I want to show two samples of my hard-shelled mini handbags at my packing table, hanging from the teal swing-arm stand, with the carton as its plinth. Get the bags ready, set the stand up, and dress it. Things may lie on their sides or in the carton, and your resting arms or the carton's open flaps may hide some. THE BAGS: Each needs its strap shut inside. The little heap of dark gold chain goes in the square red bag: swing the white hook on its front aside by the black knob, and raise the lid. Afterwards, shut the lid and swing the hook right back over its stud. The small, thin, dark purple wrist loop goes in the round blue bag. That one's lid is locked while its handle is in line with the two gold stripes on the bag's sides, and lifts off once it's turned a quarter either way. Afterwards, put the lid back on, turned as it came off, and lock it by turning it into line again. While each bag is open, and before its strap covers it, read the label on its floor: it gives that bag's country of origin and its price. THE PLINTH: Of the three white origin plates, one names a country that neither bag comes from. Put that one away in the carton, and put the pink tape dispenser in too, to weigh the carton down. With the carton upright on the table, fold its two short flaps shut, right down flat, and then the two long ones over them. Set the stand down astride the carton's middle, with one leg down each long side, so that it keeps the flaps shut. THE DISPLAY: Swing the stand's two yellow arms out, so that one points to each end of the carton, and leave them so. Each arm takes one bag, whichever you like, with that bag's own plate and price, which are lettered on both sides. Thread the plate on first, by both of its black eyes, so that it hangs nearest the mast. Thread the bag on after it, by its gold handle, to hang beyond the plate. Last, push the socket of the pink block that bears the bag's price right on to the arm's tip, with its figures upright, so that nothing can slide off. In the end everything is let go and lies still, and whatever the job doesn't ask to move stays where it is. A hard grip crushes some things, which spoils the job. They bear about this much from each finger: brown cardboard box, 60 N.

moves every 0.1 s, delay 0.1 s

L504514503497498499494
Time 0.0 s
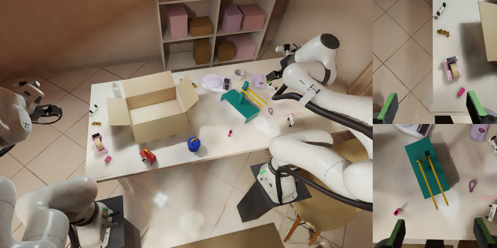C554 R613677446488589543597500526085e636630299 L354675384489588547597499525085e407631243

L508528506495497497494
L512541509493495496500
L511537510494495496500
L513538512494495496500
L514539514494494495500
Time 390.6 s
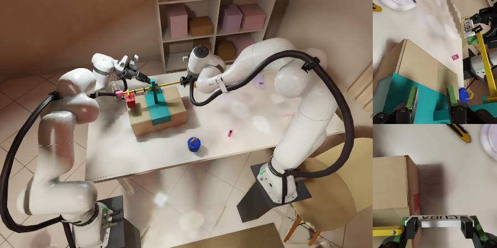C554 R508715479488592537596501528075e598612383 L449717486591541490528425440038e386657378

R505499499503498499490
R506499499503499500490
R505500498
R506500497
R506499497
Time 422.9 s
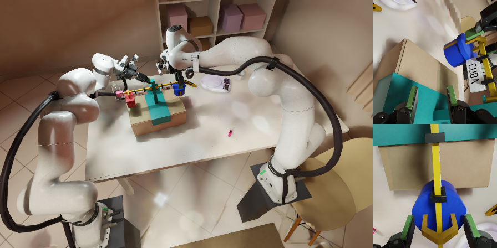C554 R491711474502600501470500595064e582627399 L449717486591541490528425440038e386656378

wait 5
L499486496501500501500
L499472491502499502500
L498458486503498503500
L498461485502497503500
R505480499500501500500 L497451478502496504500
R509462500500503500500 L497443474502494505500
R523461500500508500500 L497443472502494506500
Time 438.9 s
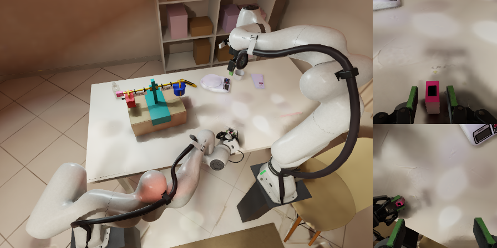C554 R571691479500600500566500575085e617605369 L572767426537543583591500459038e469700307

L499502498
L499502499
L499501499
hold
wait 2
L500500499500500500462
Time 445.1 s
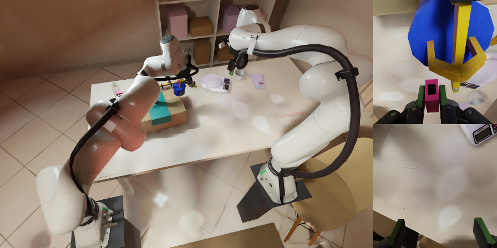C554 R571691479500600500566500575085e617605369 L511711475536592514474496596017e439650355

L497484513500499496490
L495484511500499496490
L494484511500499496490
L493484510500499496490
L495484509500500496490
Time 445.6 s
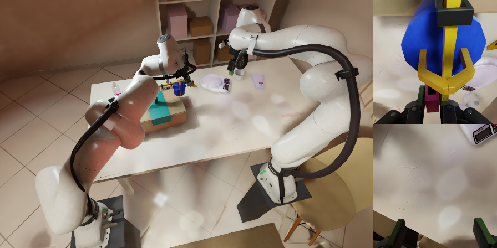C554 R571691479500600500566500575085e617605369 L509711476538592512470500595017e438651357

L497484508501501497490
L499483507501501497490
L500483507502502497490
L501483507502502497490
L501483507502502497490
L501484507502502498490
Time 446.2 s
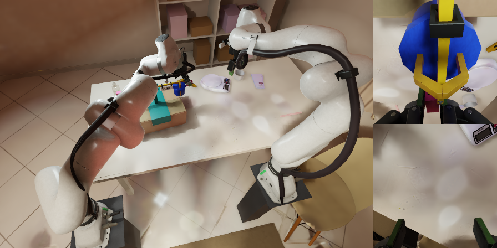C554 R571691479500600500566500575085e617605369 L508711477538592512468501595017e437651358

L500487505502502498490
L500492502
L501497500
L501500498
L501501498
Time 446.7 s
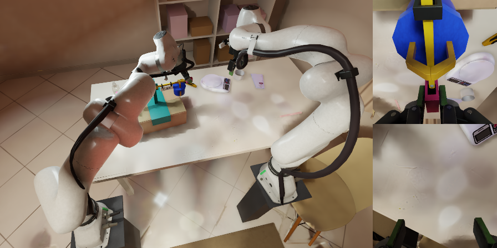C554 R571691479500600500566500575085e617605369 L508707479541590513469500595017e436651359

hold
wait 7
L498500500
L497499500
L496498500
L495497500
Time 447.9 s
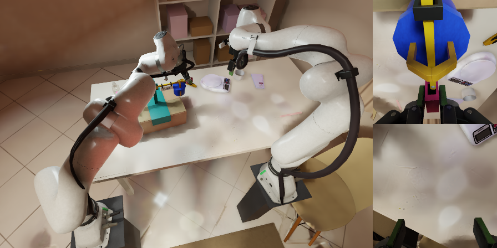C554 R571691479500600500566500575085e617605369 L508707479541590513470500595017e436651359

L495497500
L496498500
L497498500
hold
hold
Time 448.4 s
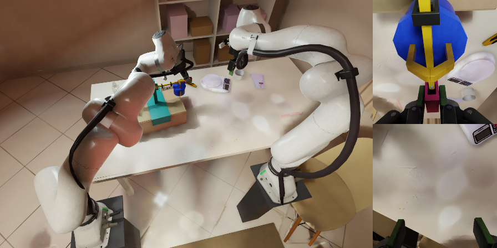C554 R571691479500600500566500575085e617605369 L507707479541590513470500595017e435650358

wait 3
L499500500
L498501500
L497501499
L497500499
L497500499
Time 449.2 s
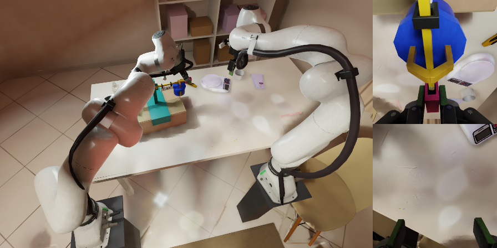C554 R571691479500600500566500575085e617605369 L506706479540591513470500595017e435649358

L498499500
L498500500
L498500500
L498500500
L498500500
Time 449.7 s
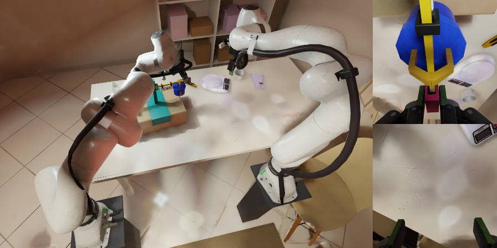C554 R571691479500600500566500575085e617605369 L505706478540591512470501595017e435648357

L498500501
L498499501
L498499501
L498499502
L499499502
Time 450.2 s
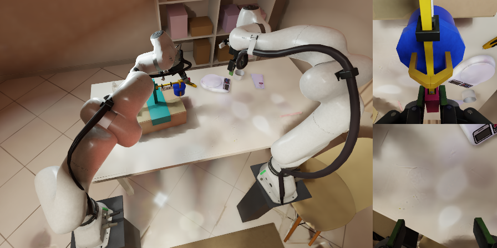C554 R571691479500600500566500575085e617605369 L504707477540591512470501596017e435647357

L500499502
L500499503
L500499503
L499499504
L500499503
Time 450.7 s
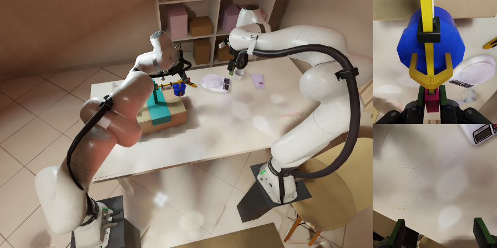C554 R571691479500600500566500575085e617605369 L504707477540591512470501596017e435647356

L500499503
hold
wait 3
L498499499
L496499499
L494500498
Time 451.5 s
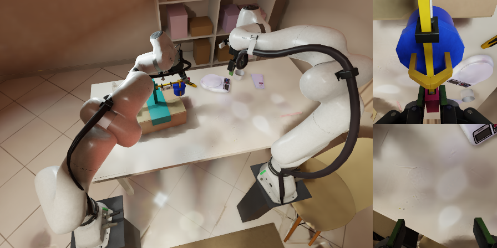C554 R571691479500600500566500575085e617605369 L503706478541590513470500595017e435647356

L492500496
L490501495
L489501495
L489501495
L490500495
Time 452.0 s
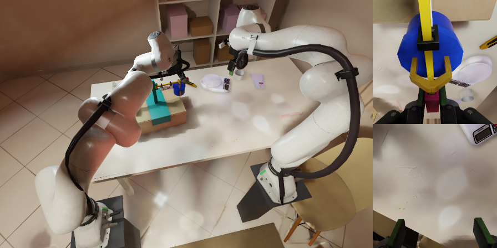C554 R571691479500600500566500575085e617605369 L501706478541590513470499595017e435645355

L492501495
L493503496
L493504497
L493505498
L493505499
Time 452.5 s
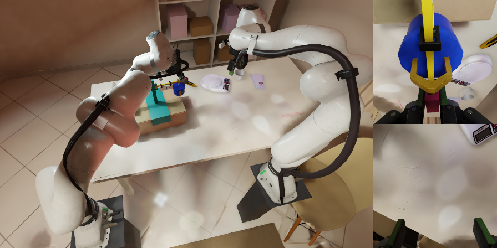C554 R571691479500600500566500575085e617605369 L501705477542590514470499595017e435643354

L493505499
L493505499
L494504499
L495503499
L497502499
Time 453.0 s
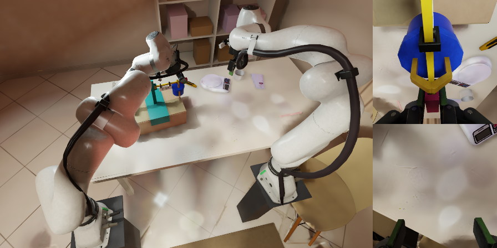C554 R571691479500600500566500575085e617605369 L500706477541590513470500595017e435643354

hold
hold
hold
hold
L500500499499500501521
L500500499499500501521
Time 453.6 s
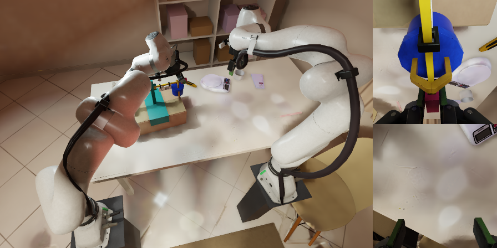C554 R571691479500600500566500575085e617605369 L499706477541590513470500595017e435643354

L500500499499500501521
L503498500500500500512
L506498501
L506498501
L506498501
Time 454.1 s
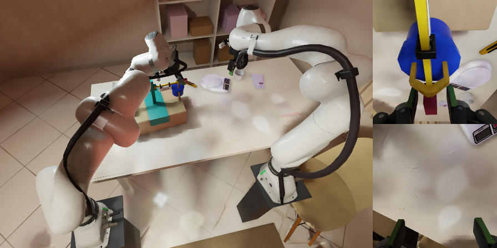C554 R571691479500600500566500575085e617605369 L498707476540591512470500595038e435643354

L506498501
L505498501
L503500501
L501500502
L500501502
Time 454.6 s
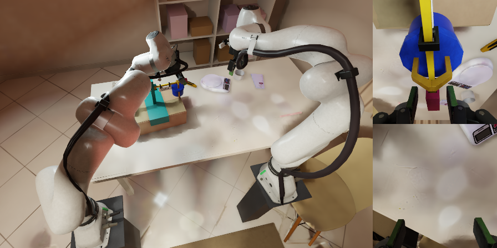C554 R571691479500600500566500575085e617605369 L499706476540591512471500596038e435643354

L499501502
L499501502
L499484502
L500468502
L499453490500502502512
L496446477499504504512
L492447458499506507528
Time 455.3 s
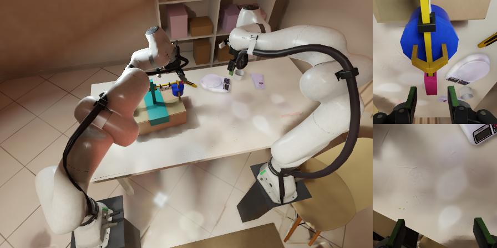C554 R571691479500600500566500575085e617605369 L499698476540591513471499596045e434641353

L488450445498508509519
L486462439498508509535
L482474438497507508526e496457449
L479483440497507507517e493460450
L474491442497507507507
